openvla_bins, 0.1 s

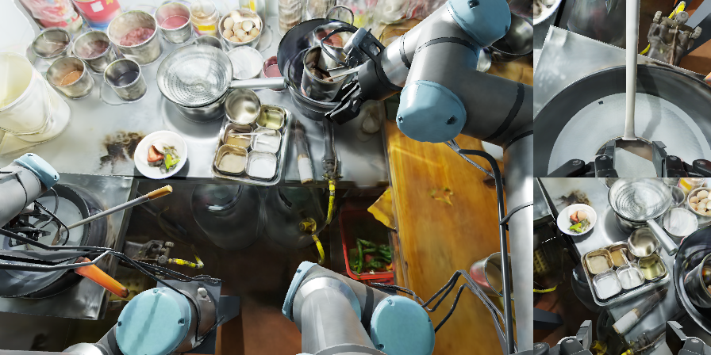R 157 -160 652, -35 13 93, 53 -79 31, 77. L -605 131 809, 8 36 93, 23 90 -37, 41. Camera 988, -1 -38 -93

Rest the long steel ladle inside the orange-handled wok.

128 128 128 128 128 128 222 127 126 122 128 128 128 122
